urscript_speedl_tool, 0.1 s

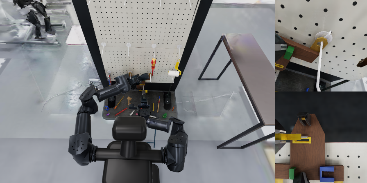R 62 1119 736, 3 1 100, 0 -100 1, 12. L 39 1010 807, 44 61 66, 35 56 -75, 0. Camera 1369, 0 83 55, 100 -1 0

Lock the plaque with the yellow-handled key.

speedl(in_tool([0.005, 0.002, -0.001, 0.00, 0.00, 0.00]), a=5) # right
rq_move(255) # right
speedl(in_tool([-0.005, -0.001, -0.004, 0.00, 0.00, 0.00]), a=5) # left
rq_move(255) # left
